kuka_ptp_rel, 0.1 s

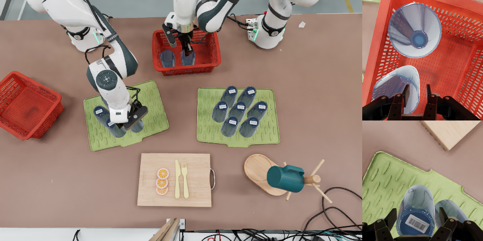R joints 35 25 -4 -112 1 138 -16, 527 -200 91, 1 -1 -100, 74 -68 1, 81. L joints -36 9 -36 -138 10 144 -12, 154 57 111, 0 1 -100, -93 -37 0, 35. Camera 891 64 1040, -35 -3 -93, 0 100 -3

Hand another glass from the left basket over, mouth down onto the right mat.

R: PTP_REL {A1 -0.02, A2 -0.61, A3 0.01, A4 0.13, A5 0.04, A6 -0.78, A7 -0.04}
R: GRIP(80.0)
L: PTP_REL {A1 0.08, A2 0.01, A3 -0.01, A4 0.05, A5 -0.10, A6 0.00, A7 0.19}
L: GRIP(0.0)
